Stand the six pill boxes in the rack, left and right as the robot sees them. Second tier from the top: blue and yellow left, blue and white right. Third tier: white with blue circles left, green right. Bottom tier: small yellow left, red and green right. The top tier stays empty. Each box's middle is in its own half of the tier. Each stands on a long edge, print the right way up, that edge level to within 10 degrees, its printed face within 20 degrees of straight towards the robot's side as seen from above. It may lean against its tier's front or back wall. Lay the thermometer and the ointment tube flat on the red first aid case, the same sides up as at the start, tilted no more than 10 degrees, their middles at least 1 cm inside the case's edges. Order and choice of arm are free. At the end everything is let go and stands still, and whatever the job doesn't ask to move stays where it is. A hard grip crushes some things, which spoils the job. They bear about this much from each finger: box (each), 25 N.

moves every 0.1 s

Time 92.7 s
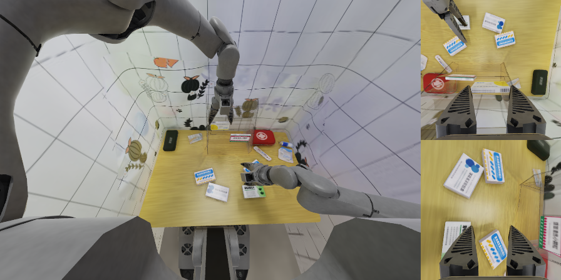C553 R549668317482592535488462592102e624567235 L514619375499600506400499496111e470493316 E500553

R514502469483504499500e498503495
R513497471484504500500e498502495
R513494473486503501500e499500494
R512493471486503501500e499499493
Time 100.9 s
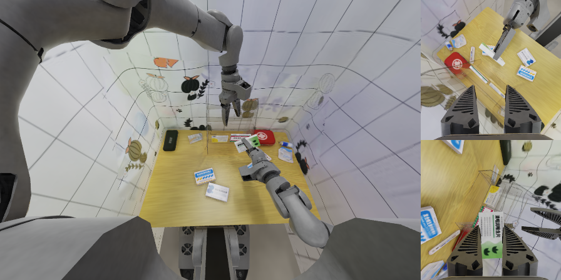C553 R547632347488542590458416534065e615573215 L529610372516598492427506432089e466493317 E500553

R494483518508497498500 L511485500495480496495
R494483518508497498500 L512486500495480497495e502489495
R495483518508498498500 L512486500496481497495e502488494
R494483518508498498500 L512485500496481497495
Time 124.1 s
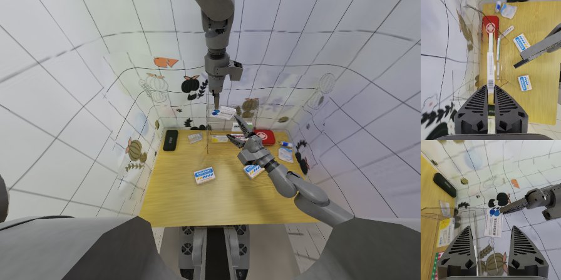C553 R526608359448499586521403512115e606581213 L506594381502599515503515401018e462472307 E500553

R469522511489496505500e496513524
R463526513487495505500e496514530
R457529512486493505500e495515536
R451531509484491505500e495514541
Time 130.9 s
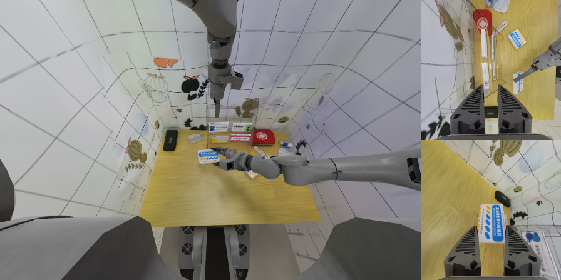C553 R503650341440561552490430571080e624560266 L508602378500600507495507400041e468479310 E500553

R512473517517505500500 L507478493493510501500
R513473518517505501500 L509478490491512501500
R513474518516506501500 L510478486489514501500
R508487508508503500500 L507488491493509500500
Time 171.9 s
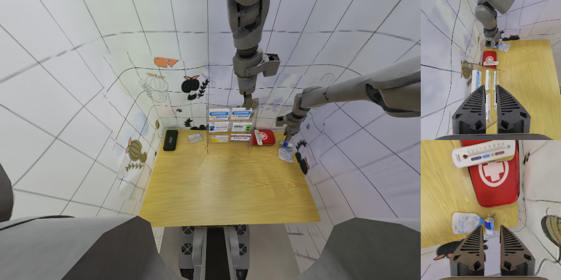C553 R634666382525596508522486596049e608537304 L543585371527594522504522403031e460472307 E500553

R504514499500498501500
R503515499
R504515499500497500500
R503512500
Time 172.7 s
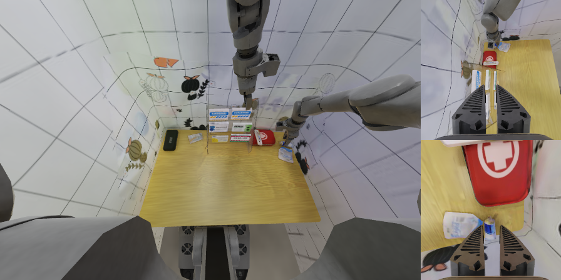C553 R638676382525596509520486597048e605547304 L543585371527594522504522403031e460472307 E500553

R504516498
R503513498
R501509498
R500507500
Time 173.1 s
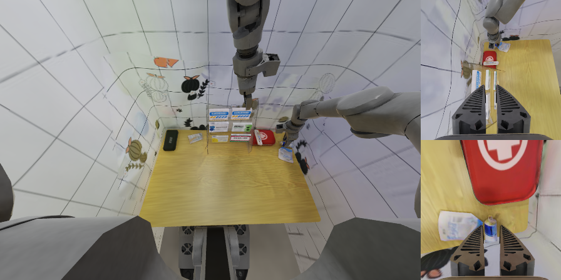C553 R640680382525596509520486597048e603552303 L543585371527594522504522403031e460472307 E500553

R499504500500499501495
R499503499500499501495
R498502499500499500495
R498501500500499500495
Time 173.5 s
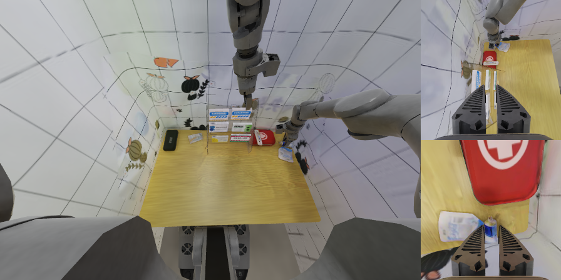C553 R640681382525596509520486597040e602553303 L543585371527594522504522403031e460472307 E500553

R498501500500499500495
R499501500500499500495
R499501500500499500495
R500500500500499500495
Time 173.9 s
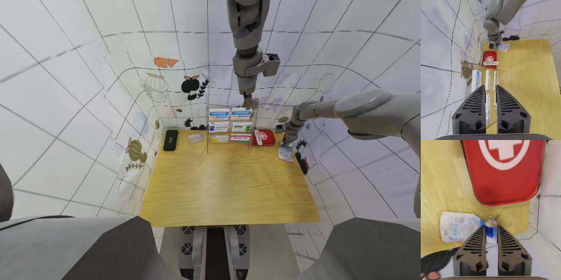C553 R639681382525596509519486597033e602553303 L543585371527594522504522403031e460472307 E500553

R500500501500499500495
R500500501500499500495
R500500500500499500495
R499501499500499501508
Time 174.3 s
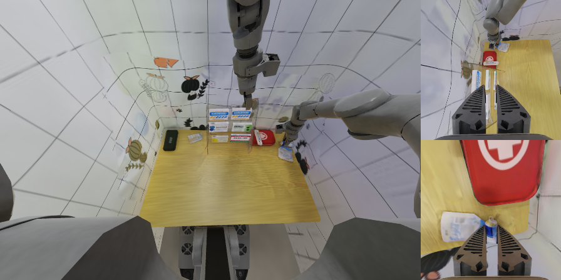C553 R639681382525596509519486597031e602553303 L543585371527594522504522403031e460472307 E500553

hold
hold
R495479498
R490458497
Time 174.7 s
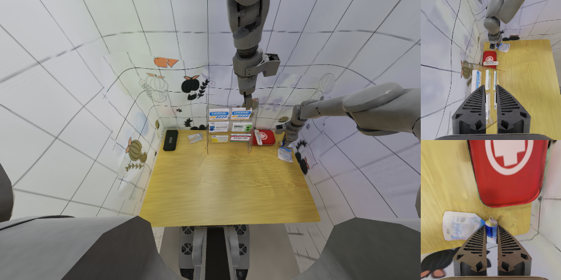C553 R637678379523597508518488598030e606547303 L543585371527594522504522403031e460472307 E500553

R486445503
R482444506502501499495
R489464506502500499495
R499484507502500499495
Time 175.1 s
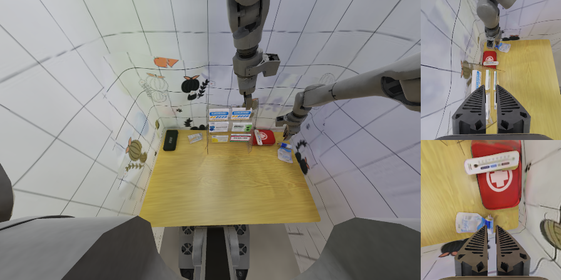C553 R630662380524597509519486597023e611531303 L543585371527594522504522403031e460472307 E500553

R500500500500500500495
R500500500500500500495
hold
R500499501
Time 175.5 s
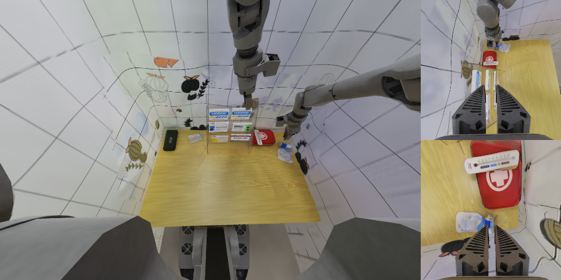C553 R630662380524597509519487597017e612531303 L543585371527594522504522403031e460472307 E500553

R500499501
R501498502
R501498502
R501498502
R501500502500500500532
R501501501500500501532
R499503500500500501516
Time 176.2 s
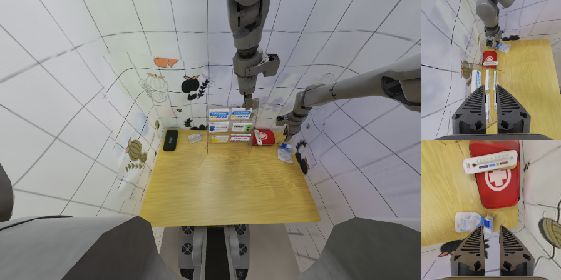C553 R631662380523597509519486597048e611531303 L543585371527594522504522403031e460472307 E500553

R499504499
R500505498499501501500
R499505499
R498505499
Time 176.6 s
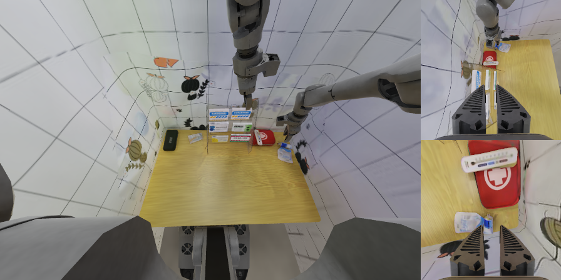C553 R631663381523597508520487597049e611532303 L543585371527594522504522403031e460472307 E500553

R497505498499500502500
R498505498
R499505498
R498505498499501502500
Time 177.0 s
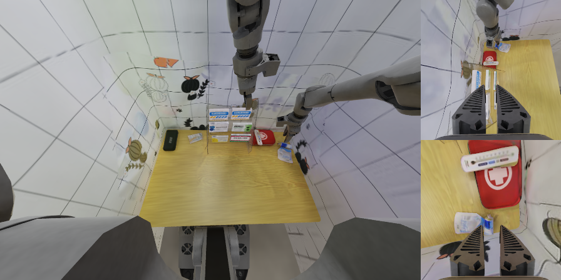C553 R631664380522597508521488597049e611534303 L543585371527594522504522403031e460472307 E500553

R497505499
R498505499
R497505498
R498504498499501502500
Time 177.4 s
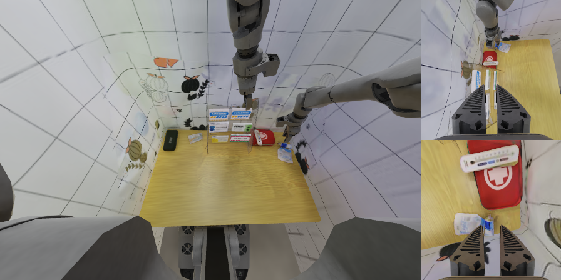C553 R631666380521598507522488597049e610535303 L543585371527594522504522403031e460472307 E500553

R498504499
R499505499
R498505498
R498505498
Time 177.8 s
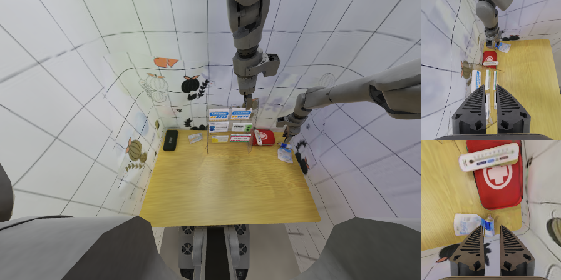C553 R632667380520598507523489597049e610537303 L543585371527594522504522403031e460472307 E500553

R498504499
R498504499
R498505499
R499505499499500502500
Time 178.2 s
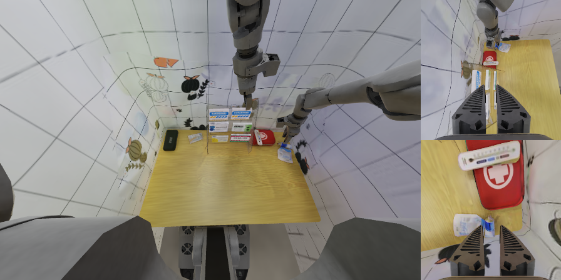C553 R632668380520598506523489597049e609538303 L543585371527594522504522403031e460472307 E500553

R499505500
R499505499
R498505498
R498504498
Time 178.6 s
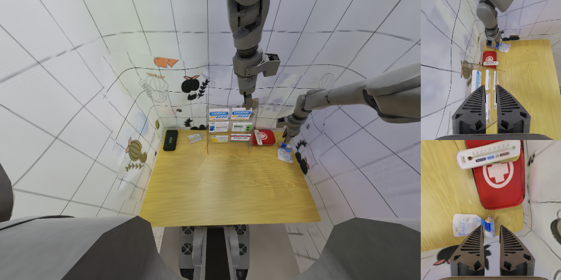C553 R632669380519598506523490597049e609540303 L543585371527594522504522403031e460472307 E500553

R498504499
R498505499500501501500
R498505499
R498503499
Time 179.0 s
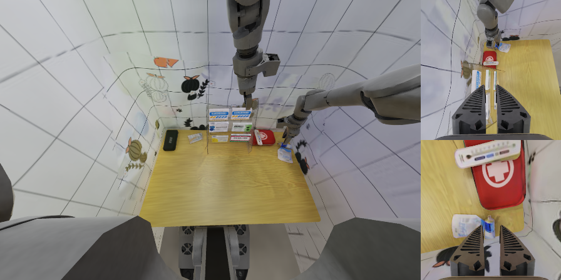C553 R633670380519598506524490597049e608541303 L543585371527594522504522403031e460472307 E500553

R498503499
R498504499
R499505499
R499505499
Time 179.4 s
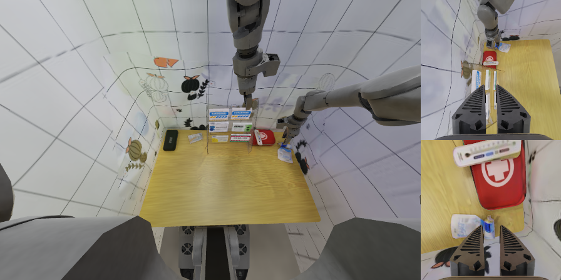C553 R633671380519598506524490596049e608542303 L543585371527594522504522403031e460472307 E500553

R498505498
R498504498
R498504499
R498504499
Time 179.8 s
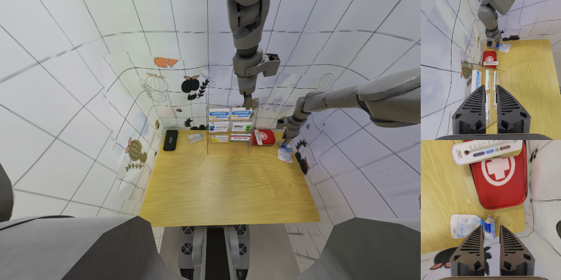C553 R633672380519598506524490597049e607543303 L543585371527594522504522403031e460472307 E500553

R498505499
R499505499
R499505499
R498505499
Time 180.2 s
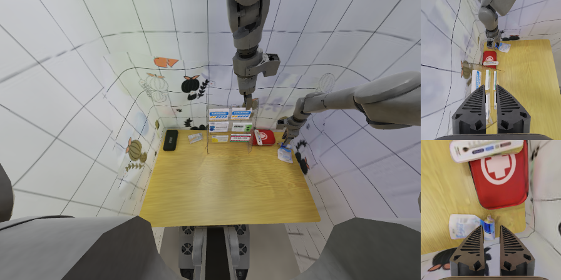C553 R634673380519598506524490596049e607544303 L543585371527594522504522403031e460472307 E500553

R498505498
R498504498
R498504499
R498503499
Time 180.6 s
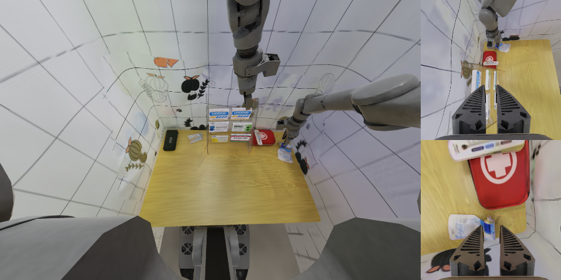C553 R634674380519598506524490596049e606546303 L543585371527594522504522403031e460472307 E500553

R498504498
R498504499
R498504499
R499505499
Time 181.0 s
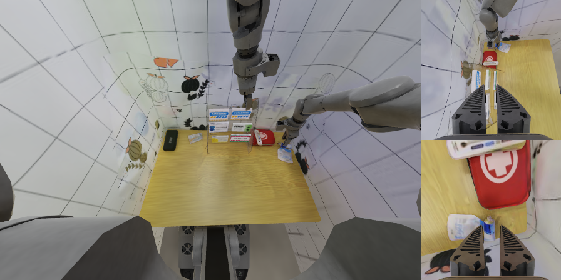C553 R635675380519598506524490596049e606547303 L543585371527594522504522403031e460472307 E500553

R499505499
R498505498
R498505498
R498504499
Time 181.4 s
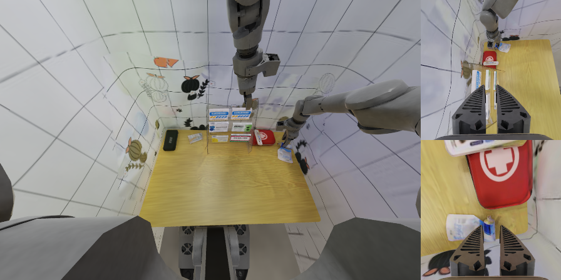C553 R635676380519598506524490596049e605549303 L543585371527594522504522403031e460472307 E500553

R498504499
R498505499
R499505498
R499505498
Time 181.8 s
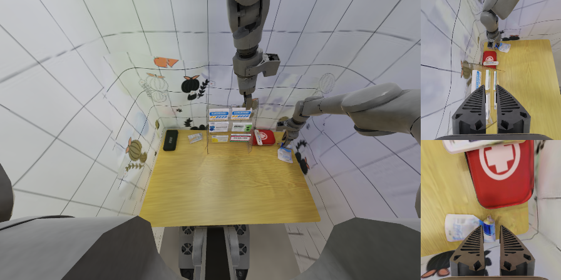C553 R636677380519598506524490597049e604550303 L543585371527594522504522403031e460472307 E500553

R498504499
R498505499
R498505498
R498504498
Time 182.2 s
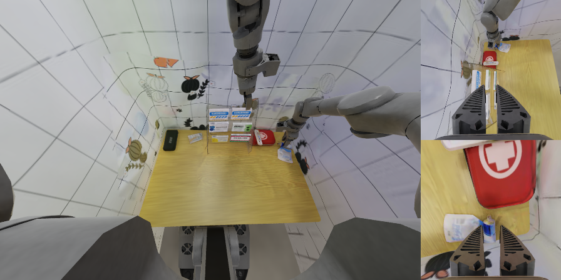C553 R636679380519598506524490597049e603552303 L543585371527594522504522403031e460472307 E500553

R498503499e496508499
R498504499
R505506494
R504505496
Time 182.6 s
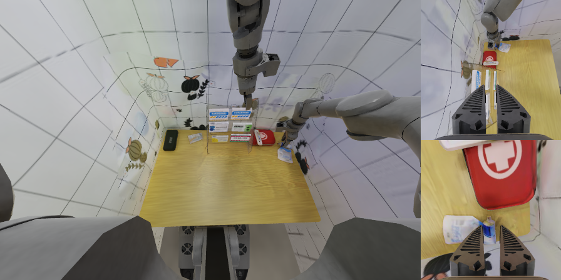C553 R636680380518598506525490596049e602555302 L543585371527594522504522403031e460472307 E500553

R500504498
R499504498
R499504498
R499504499e492510500
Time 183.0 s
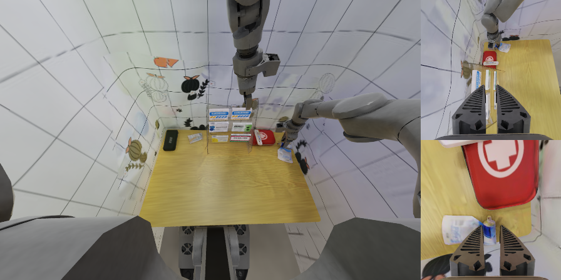C553 R635680381518598506525489596049e601556302 L543585371527594522504522403031e460472307 E500553

R499504499e490511500
R502505495
R500500500500500500500
R500500500
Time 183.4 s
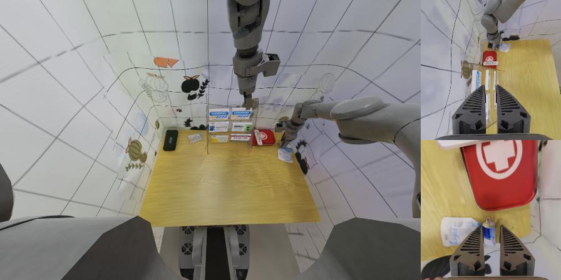C553 R635681381518598506525489596049e600558302 L543585371527594522504522403031e460472307 E500553

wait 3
R500500499500500500495
R500500499500500500495
R501500500500500500495
R501500501500500500495
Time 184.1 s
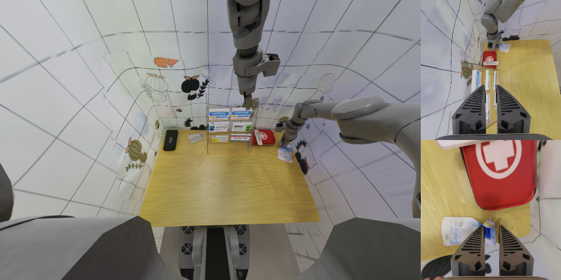C553 R636681381518598506525489596041e600558302 L543585371527594522504522403031e460472307 E500553

hold
R499501499
hold
hold
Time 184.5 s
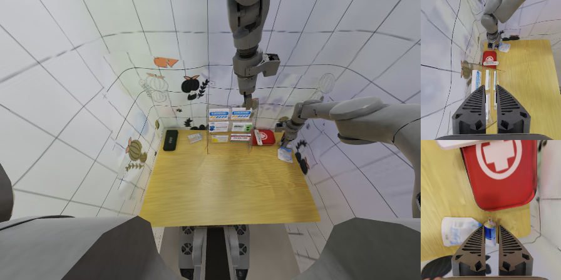C553 R635681381518598506525489596039e599559302 L543585371527594522504522403031e460472307 E500553

hold
R500501501
R500502502502500499500
R500503501e510491498
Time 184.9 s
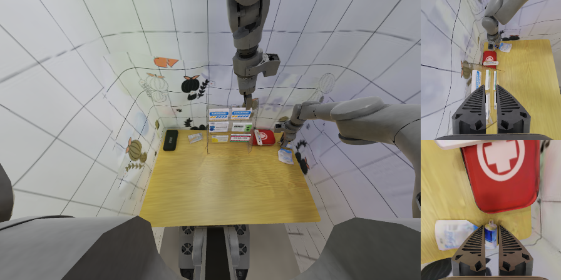C553 R634682381518598507524488596039e600558302 L543585371527594522504522403031e460472307 E500553

R503499501
R504499502501501500495
R501500501501500500495
R500500500500500500495
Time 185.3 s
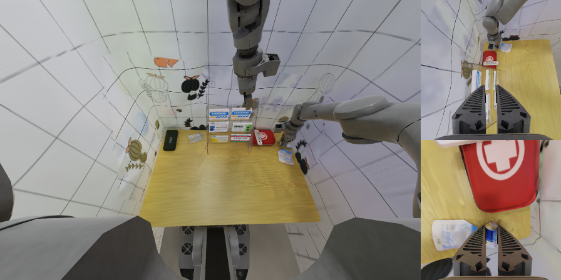C553 R635682382518598508524487596033e601557301 L543585371527594522504522403031e460472307 E500553

R502498500500501500495
R502499501500501500495
R500500500500500500495
R499501500500500500495e502499499
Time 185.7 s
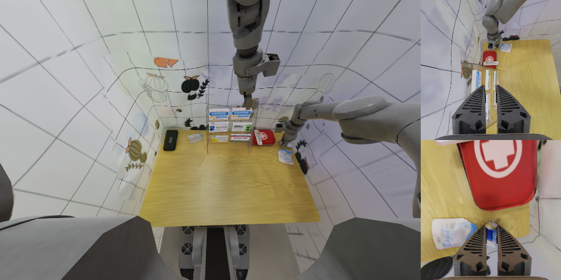C553 R636682382519598508525487596030e601558302 L543585371527594522504522403031e460472307 E500553

R498501500500500500495
R499500500500500500508
hold
hold
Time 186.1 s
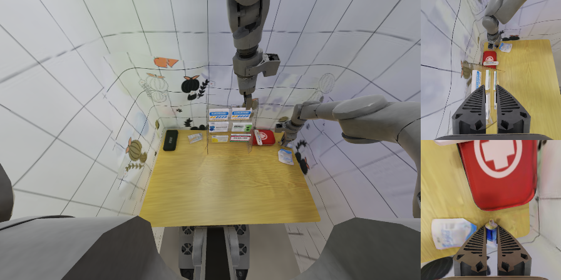C553 R636682382519598508524487596030e602556302 L543585371527594522504522403031e460472307 E500553

hold
R496495498
R494489498
R493475498
R494464499
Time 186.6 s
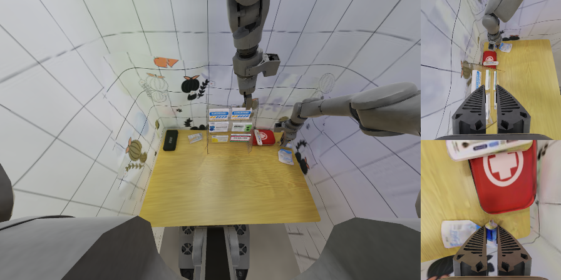C553 R631677379518598507524489596030e607548301 L543585371527594522504522403031e460472307 E500553

R489452502
R485444504
R492462506
R501483506
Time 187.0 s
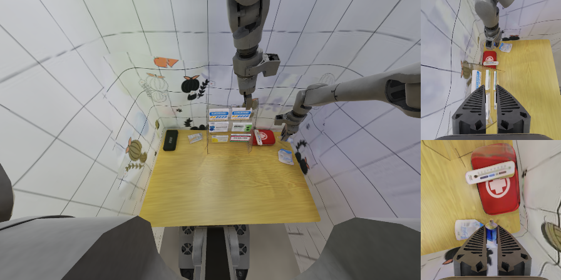C553 R625662380517598508524488596030e613534300 L543585371527594522504522403031e460472307 E500553

R506495501
R505498500
R505498501
R505498501
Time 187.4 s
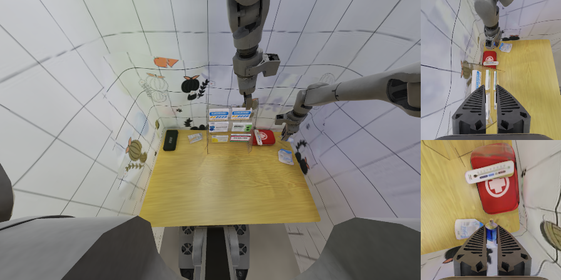C553 R626662380518598508525487596030e613534300 L543585371527594522504522403031e460472307 E500553

R504498500
R503499500
hold
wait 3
R495500503500499500500
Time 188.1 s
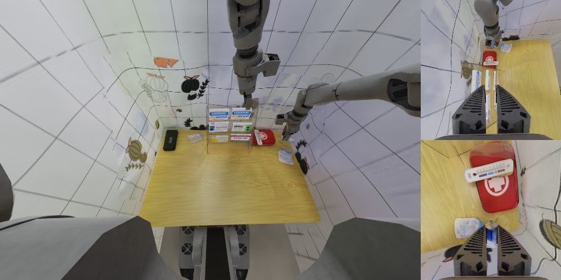C553 R627661380518598508524487596030e613534301 L543585371527594522504522403031e460472307 E500553

R490500507500498500500
R486500509500497500500
R484501508500497501500
R483501508500497501500
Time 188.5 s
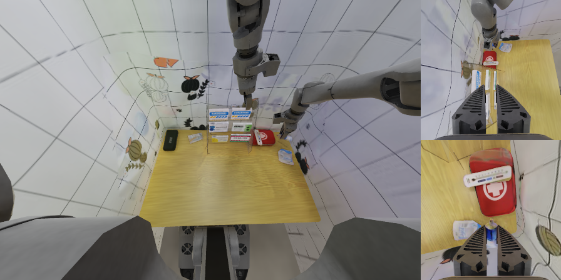C553 R623661383519598509522487597030e611534302 L543585371527594522504522403031e460472307 E500553

R483502509500497501500
R485502507
R485503506500497500500
R483503507500496500500
